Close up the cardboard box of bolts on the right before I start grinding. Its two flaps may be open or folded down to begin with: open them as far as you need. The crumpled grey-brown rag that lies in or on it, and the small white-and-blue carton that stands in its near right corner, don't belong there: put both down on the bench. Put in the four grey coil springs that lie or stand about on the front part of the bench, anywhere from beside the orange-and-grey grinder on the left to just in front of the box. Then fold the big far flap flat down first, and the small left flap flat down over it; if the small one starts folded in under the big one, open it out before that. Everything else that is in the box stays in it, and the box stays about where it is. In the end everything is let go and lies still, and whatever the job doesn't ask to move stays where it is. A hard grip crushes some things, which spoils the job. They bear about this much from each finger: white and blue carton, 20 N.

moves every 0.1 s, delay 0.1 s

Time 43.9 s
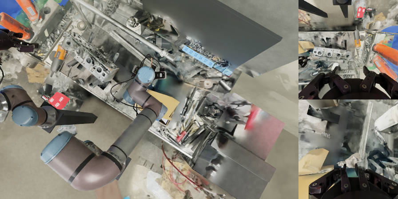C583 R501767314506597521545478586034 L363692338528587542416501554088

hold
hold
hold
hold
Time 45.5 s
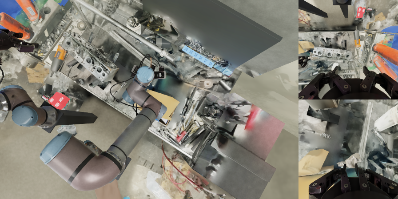C583 R500767314507597522545478586034 L363692338528587542416501554088

R496505501
R496505500
R496505500
R496505500
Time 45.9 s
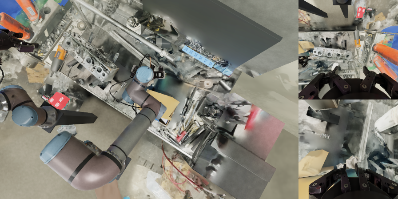C583 R499768315507597522545478586034 L363692338528587542416501554088

R496505501
R496505501
R496505501
R496505501
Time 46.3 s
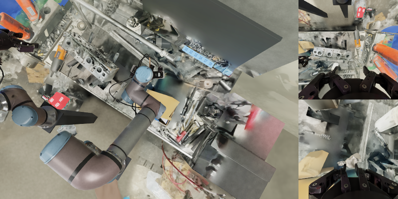C583 R499768315507597522545478586034 L363692338528587542416501554088

R496505500
R496506500
R496506500
R496506500
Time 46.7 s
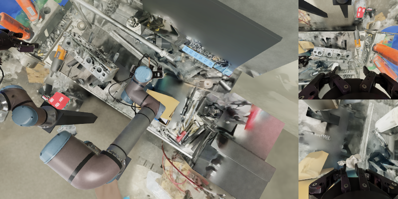C583 R498769315507597522545478586034 L363692338528587542416501554088

R496505501
R496505501
R497505501
R497505501
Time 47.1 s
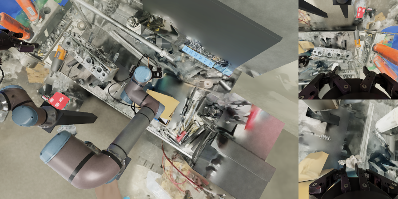C583 R497770315507597522545478586034 L363692338528587542416501554088

R497505500
R496505500
R496505500
R496505500
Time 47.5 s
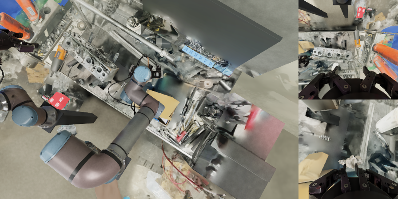C583 R496770316507597522545478586034 L363692338528587542416501554088

R496505501
R496505501
R496505501
R496505500
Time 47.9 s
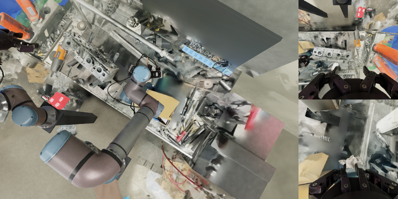C583 R496771316507597522545478586034 L363692338528587542416501554088

R496506500
R496506500
R496506500
R496505501
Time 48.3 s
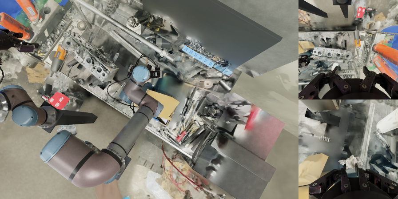C583 R495771316507597522545478586034 L363692338528587542416501554088

R496505501
R496505501
R496505500
R496505500
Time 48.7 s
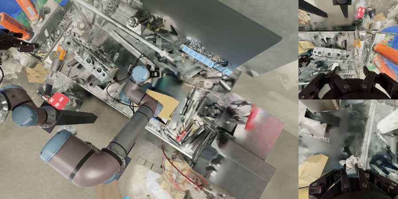C583 R494772317507597522545478586034 L363692338528587542416501554088

R496505500
R496505500
R496505500
R497505501
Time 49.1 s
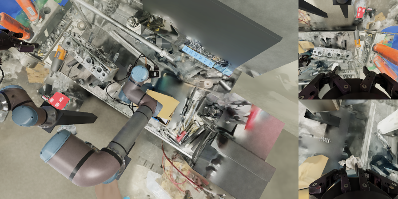C583 R493772317507597522545478586034 L363692338528587542416501554088

R497506501
R497506501
R496506500
R496506500
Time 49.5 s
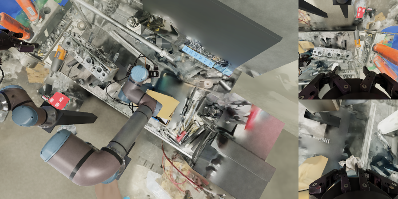C583 R493773317507597522545478586034 L363692338528587542416501554088

R496505500
R496505500
R496505500
R496505500
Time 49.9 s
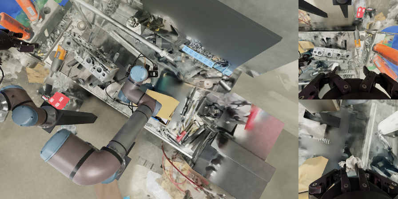C583 R492774317507597522545478586034 L363692338528587542416501554088

R496506501
R496506501
R497506501
R497506500
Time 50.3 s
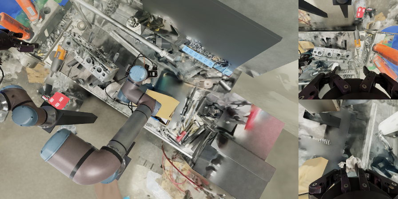C583 R491774318507597522545478586034 L363692338528587542416501554088

R497505500
R496505500
R496505500
R496505500
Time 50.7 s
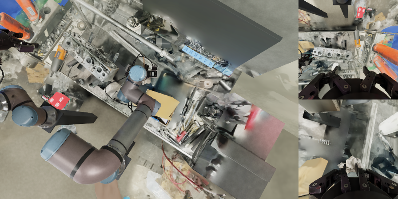C583 R491775318507597522545478586034 L363692338528587542416501554088

R496506500
R496506500
R496506501
R496505501
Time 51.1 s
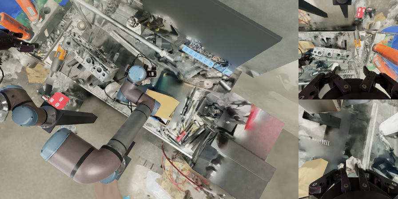C583 R490776318507597522545478586034 L363692338528587542416501554088

R497505501
R497505500
R497506500
R497506500
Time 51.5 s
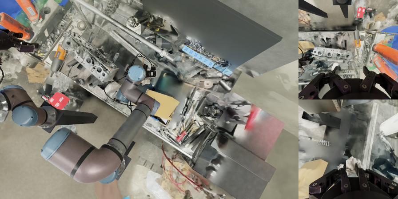C583 R489776318507597522545478586034 L363692338528587542416501554088

R497506500
R497506500
R497506500
R497506500
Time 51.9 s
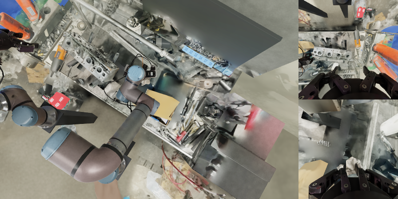C583 R489777319507597522545478586034 L363692338528587542416501554088

R497506500
R497506500
R497506500
R497506500
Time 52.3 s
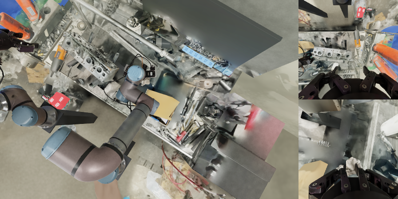C583 R488778319507597522545478586034 L363692338528587542416501554088

R497506500
R497506500
R497506500
R497506500
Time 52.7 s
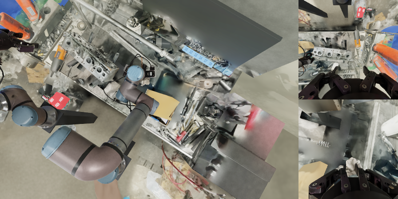C583 R488779319507597522545478586034 L363692338528587542416501554088

R497507500
R497507500
R497507500
R497506500
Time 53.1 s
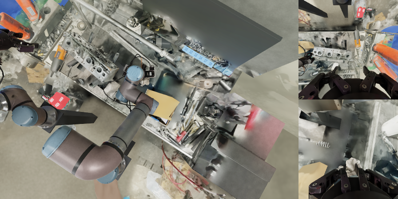C583 R487780319507597522545478586034 L363692338528587542416501554088

R497506500
R497506500
R497506500
R498506500
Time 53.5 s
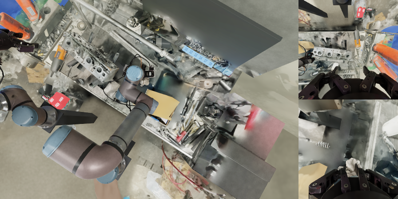C583 R487781319507597522545478586034 L363692338528587542416501554088

R498506500
R498506500
R497506499
R497506499
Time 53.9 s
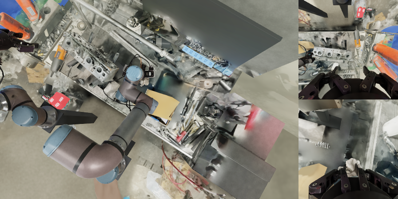C583 R486781320507597522545478586034 L363692338528587542416501554088

R497507499
R497507500
R498507500
R498507500
